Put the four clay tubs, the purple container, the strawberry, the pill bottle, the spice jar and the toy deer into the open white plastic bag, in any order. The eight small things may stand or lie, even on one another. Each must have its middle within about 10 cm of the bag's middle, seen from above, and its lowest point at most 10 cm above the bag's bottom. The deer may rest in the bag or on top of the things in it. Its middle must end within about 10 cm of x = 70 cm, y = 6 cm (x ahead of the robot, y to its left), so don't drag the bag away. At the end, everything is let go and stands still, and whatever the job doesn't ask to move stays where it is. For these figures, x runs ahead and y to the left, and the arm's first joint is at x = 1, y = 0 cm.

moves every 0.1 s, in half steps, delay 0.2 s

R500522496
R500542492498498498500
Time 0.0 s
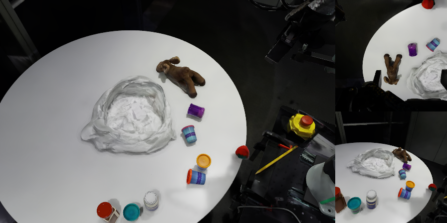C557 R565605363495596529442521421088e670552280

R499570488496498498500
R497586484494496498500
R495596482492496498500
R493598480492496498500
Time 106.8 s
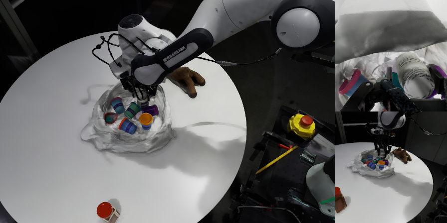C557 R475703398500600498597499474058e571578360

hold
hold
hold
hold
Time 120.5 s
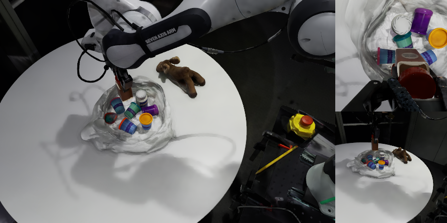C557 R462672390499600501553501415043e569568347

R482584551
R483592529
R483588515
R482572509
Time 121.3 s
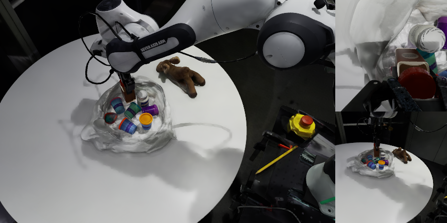C557 R462691400501600498549498413043e564583354

R490532506
R492530506
R492528506
R492526506
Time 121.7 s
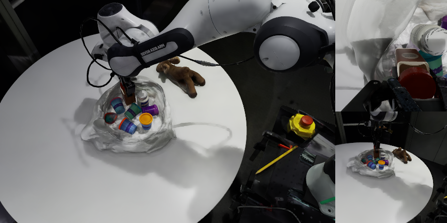C557 R462695400500600497549498413043e563585354

R496522504
R498518504
R498514504
R498514504
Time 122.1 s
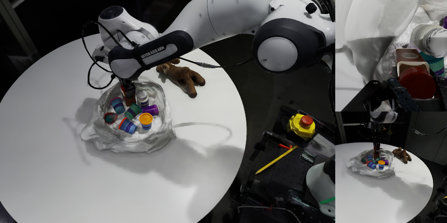C557 R462697399500600497549498413043e563586355

R500514504
R500514504
R500514502504498500514
R500510502504498500514
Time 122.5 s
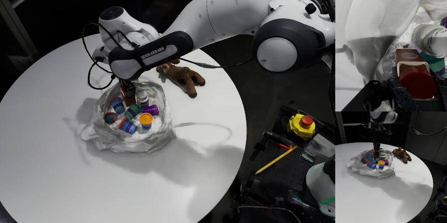C557 R462698400500600498549498413043e563586354

R500504502502500500514
R502500502502500500507
hold
hold
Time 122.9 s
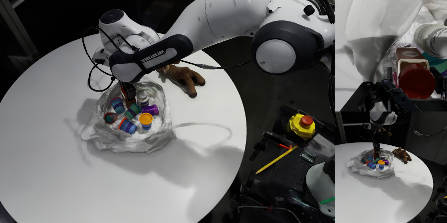C557 R461699400499600499550500414058e563586354

hold
hold
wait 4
R500476500
R500456500
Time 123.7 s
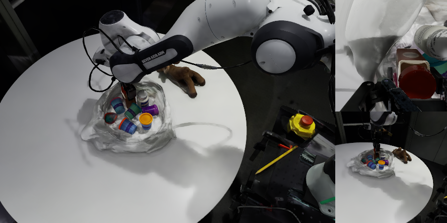C557 R462700400500600500550500414056e563586354

R506430502
R514412503
R532408509498508496500
R549410514496514494500
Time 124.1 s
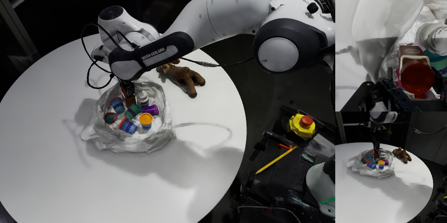C557 R460695401498600501550502413056e564584354

R567426521494524494500
R579442527494532496500
R587460528492540496500
R589472528492546498500
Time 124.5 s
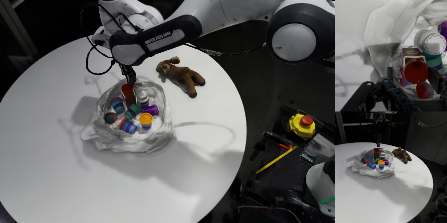C557 R465682406498600503543503410056e568576353

R587482528492550500508
R581488528494552502508
R577494529494552502517
R573496529494554502511
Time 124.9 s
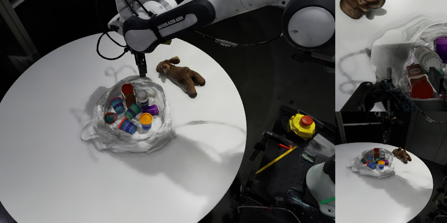C557 R478679413501600502522502402062e573569354

R571498529494554504517
R567500529494554504508
R567502529496554504507
R567502531496554504500
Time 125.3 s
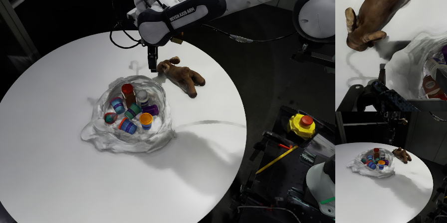C557 R490679420502600502495502400081e578564355

R567502531496552504500
R563502529496548504500
R543500518496536504500
R535500512496528506500
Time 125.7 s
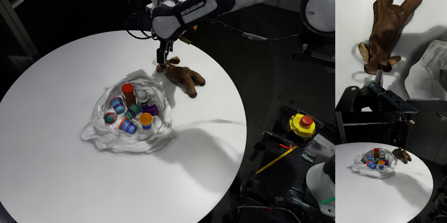C557 R501680428502600502468503405084e581562355

R524502509496524506500
R522502507494522506500
R520502507494518504500
R510500504496514504500
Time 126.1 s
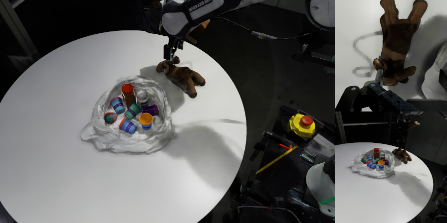C557 R509681432502600502454503411084e584560356

R504500502496510504500
R500502498496506504500
R498504496496504504500
R500506498496504504500
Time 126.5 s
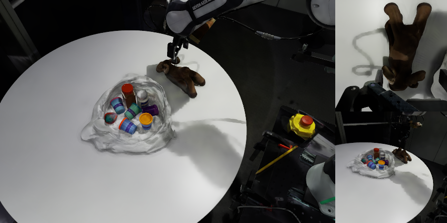C557 R513682434502600502447503415084e585560356

R500506500496504506500
R500506500496504506500
R496504498496504504500
R492500496496502504500
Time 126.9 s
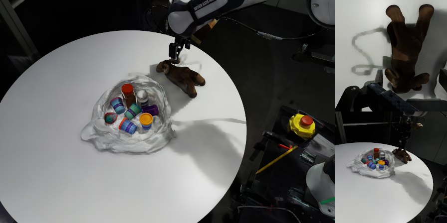C557 R515683435502600502446503416084e585560357

R486498495496500504500
R484498493496500504500
R484498493496500504500
R484498493496500504500
R486498495
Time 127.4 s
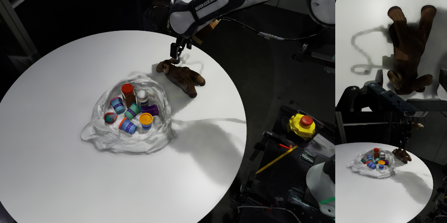C557 R516684436502600502445502417084e585560357

R488498495
R490498498
R492498500
R496498502
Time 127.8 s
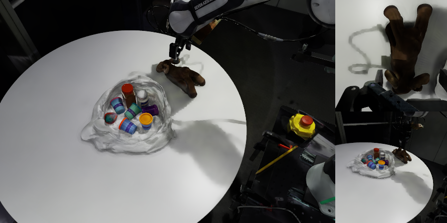C557 R515684435500600500444501417084e585560357

hold
hold
hold
hold
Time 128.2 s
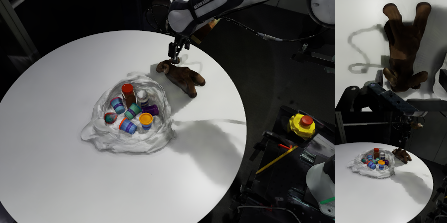C557 R514683435500600501445500417084e585560357

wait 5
R496524506
R488544511
R489572513
R487592513
R487600513
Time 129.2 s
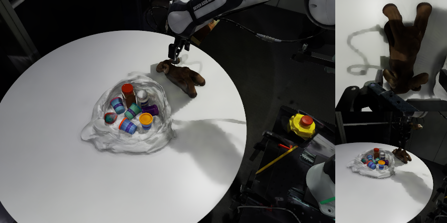C557 R514686435501600500445500417084e584562358

R487602513
R489590513
R488576511504498504500
R490556508504498506500
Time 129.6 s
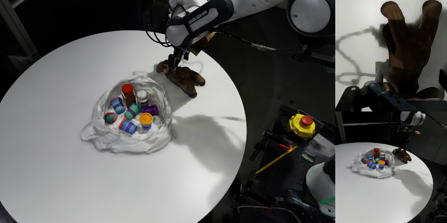C557 R514700435502600498445500417084e581569362

R492542506504500506500
R494524504504500506500
R494512502504500504500
R494504502504500504491
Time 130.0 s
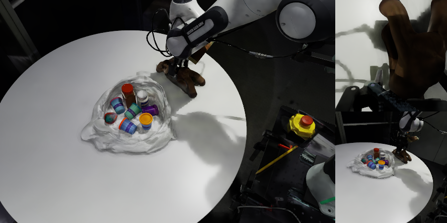C557 R514709434502600498445500416084e578574364

R492502502504500504491
R492502502504500504487
R492502502504500504494
R492502502504500504460
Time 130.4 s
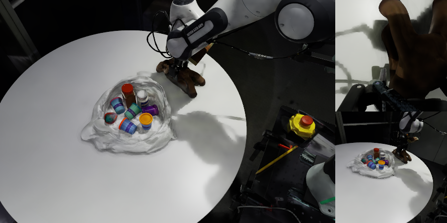C557 R515710434502600498445500416074e578574364

R496502502502500504460
R500502500502500502460
R502502498500500502460
R504490498500500500460
